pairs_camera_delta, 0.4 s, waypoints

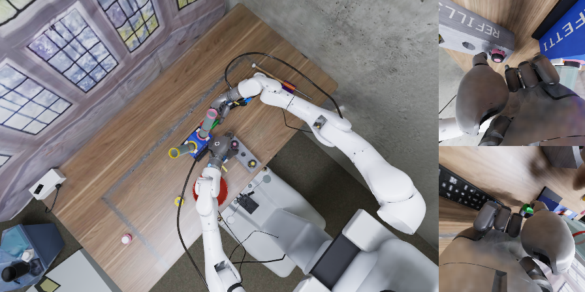R -10 -117 1109, -4 79 61, 61 50 -61, 17, tips -44 -148 234, -43 -175 234, -17 -140 135, 2 -140 134, 18 -144 125. L 64 -7 1061, 35 4 94, -32 -93 16, 55, tips -67 132 230, -65 198 229, -28 144 137, -6 147 132, 11 152 128. Camera 1123, 0 -17 -98

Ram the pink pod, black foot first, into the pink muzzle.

R: position x=-14 y=+16 z=-4 rotation rx=-0.2 ry=-0.2 rz=+0.0 grip=-17 index index_x=+0 index_y=+0 index_z=+0 ring ring_x=+0 ring_y=+0 ring_z=+0 | L: position x=+6 y=+1 z=+13 rotation rx=-0.3 ry=+0.0 rz=+0.1 grip=-55 thumb thumb_x=+7 thumb_y=+13 thumb_z=-2 index index_x=+5 index_y=-13 index_z=-2 little little_x=+0 little_y=+0 little_z=+0
